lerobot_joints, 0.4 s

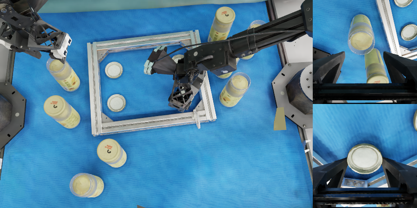R joints -5 16 27 1 47 26, 31 -109 18, 0 0 -100, 85 -52 0, 55. L joints 24 -22 34 -1 75 -49, 94 239 185, 1 -5 -100, -29 -96 5, 62. Camera -255 -12 784, 32 -1 -95, -6 -100 -1
{"right_j1.pos": -5.0, "right_j2.pos": 16.1, "right_j3.pos": 26.8, "right_j4.pos": 0.7, "right_j5.pos": 46.8, "right_j6.pos": 26.1, "right_grip.pos": 87, "left_j1.pos": 24.1, "left_j2.pos": -22.2, "left_j3.pos": 33.9, "left_j4.pos": -1.0, "left_j5.pos": 75.1, "left_j6.pos": -48.6, "left_grip.pos": 98}

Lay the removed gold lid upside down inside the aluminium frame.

{"right_j1.pos": -5.5, "right_j2.pos": 16.2, "right_j3.pos": 26.9, "right_j4.pos": 0.8, "right_j5.pos": 46.6, "right_j6.pos": 26.0, "right_grip.pos": 64, "left_j1.pos": 24.6, "left_j2.pos": -20.5, "left_j3.pos": 33.0, "left_j4.pos": -0.6, "left_j5.pos": 77.1, "left_j6.pos": -48.4, "left_grip.pos": 100}
